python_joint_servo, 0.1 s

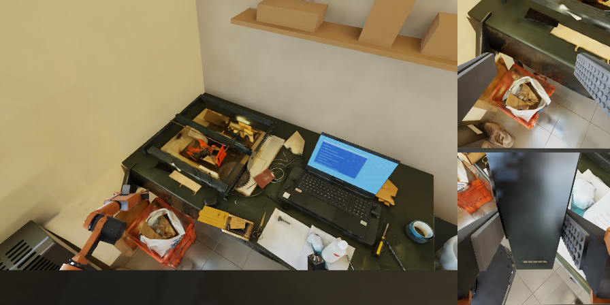R joints 64 -70 -96 -96 30 28 -20, 245 -308 141, 62 20 -76, 31 -95 1, 46. L joints -80 -89 104 -100 16 46 -19, 546 393 198, 72 1 -70, 0 -100 -2, 73. Torso joints 210. Base. Camera 55 1 1013, 66 0 -75, 0 -100 0
right.servo_j([1.115, -1.219, -1.670, -1.675, 0.521, 0.495, -0.343])
right.gripper.move(0.046)
left.servo_j([-1.391, -1.550, 1.817, -1.750, 0.281, 0.805, -0.339])
left.gripper.move(0.073)
torso.move(0.210)
base.move(0.000, 0.000, 0.000)

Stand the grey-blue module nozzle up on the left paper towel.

right.servo_j([1.192, -1.282, -1.742, -1.524, 0.516, 0.244, -0.346])
right.gripper.move(0.001)
base.move(0.000, 0.000, -0.001)
